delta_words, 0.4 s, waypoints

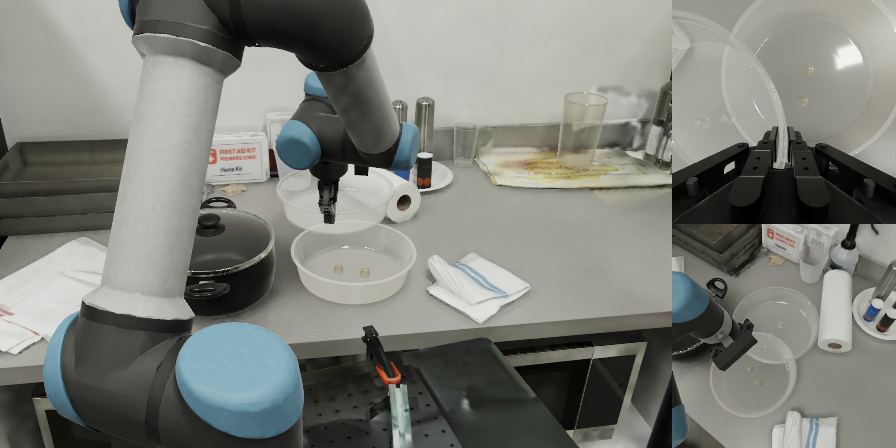R -11 594 1148, 2 98 22, -11 22 -97, 10. Camera 734, 0 47 88, 100 0 0

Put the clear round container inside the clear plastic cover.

R right 42 down 3 near 134 ccw 3 close 10
